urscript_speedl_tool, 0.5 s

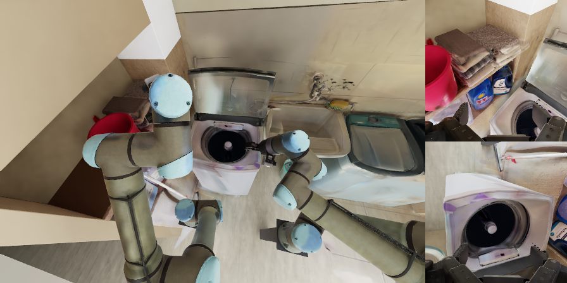R 147 714 381, -31 87 38, -91 -38 13, 87. L -212 390 388, -39 71 59, 84 0 55, 88. Camera 1073, -9 84 53, 99 10 0

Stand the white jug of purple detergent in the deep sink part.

speedl(in_tool([0.048, 0.240, 0.141, -0.31, 0.11, 0.09]), a=5) # right
rq_move(1) # right
speedl(in_tool([0.000, 0.000, 0.000, 0.00, 0.00, 0.00]), a=5) # left
rq_move(0) # left
